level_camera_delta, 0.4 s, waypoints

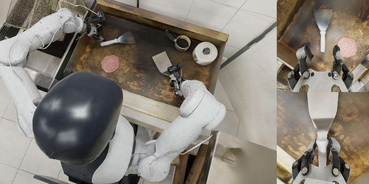R 229 989 313, -23 83 52, 92 0 40, 38. L -225 906 587, 58 79 19, 32 0 -95, 69. Camera 1029, 0 97 23, 100 0 0

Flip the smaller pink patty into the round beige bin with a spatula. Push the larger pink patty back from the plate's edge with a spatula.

R499509501500501501462 L500500500500500500501
